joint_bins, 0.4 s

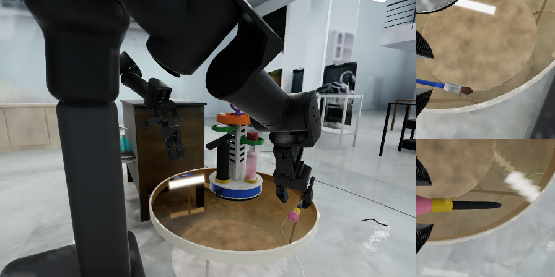R joints -26 -42 46 -74 -40 37 11, 492 -299 64, 45 24 -86, 47 -88 0, 44. L joints -32 61 -78 -111 -53 -6 -44, 282 163 99, 14 -27 -95, -36 88 -30, 35. Camera -2 -698 377, 44 87 -21, 89 -45 1

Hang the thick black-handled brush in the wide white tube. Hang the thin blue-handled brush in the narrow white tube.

128 128 128 128 128 128 128 120 133 124 120 128 104 135 126 96
